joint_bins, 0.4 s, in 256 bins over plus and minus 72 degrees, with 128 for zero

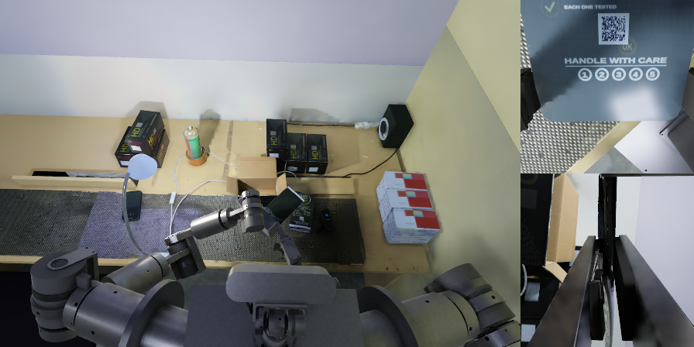R joints 80 -113 -88 -88 -56 -16 -74, 399 -42 174, 91 41 6, -12 13 98, 6. L joints 38 104 -34 -79 -31 114 -36, 390 21 176, 12 -13 -98, -70 -71 1, 73. Camera -147 34 1313, 57 0 -82, 2 -100 2

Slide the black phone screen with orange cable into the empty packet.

128 128 128 128 128 128 128 3 128 128 128 128 128 128 128 226
